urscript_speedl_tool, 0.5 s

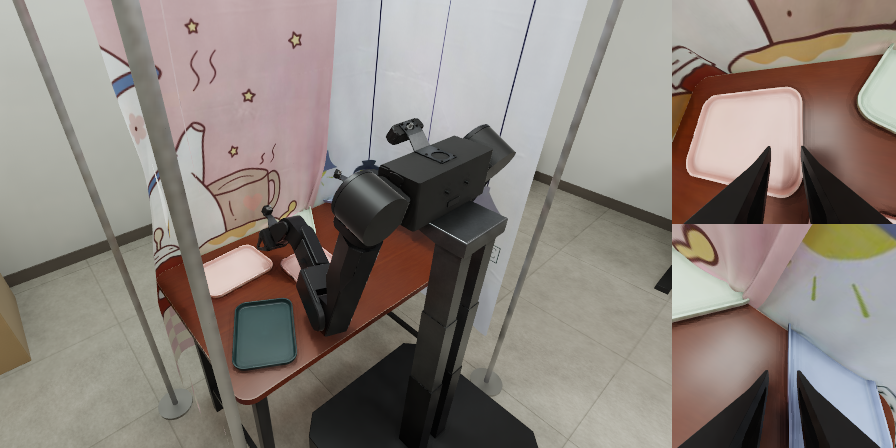R 22 834 1412, -58 69 43, 32 -29 90, 29. L -244 824 1075, -64 70 31, 65 29 70, 31. Camera 892, 0 56 83, 100 0 0

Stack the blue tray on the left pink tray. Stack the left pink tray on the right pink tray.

speedl(in_tool([-0.011, 0.000, 0.018, 0.01, 0.00, 0.00]), a=5) # right
rq_move(177) # right
speedl(in_tool([0.009, 0.015, 0.032, 0.01, 0.02, 0.07]), a=5) # left
rq_move(172) # left
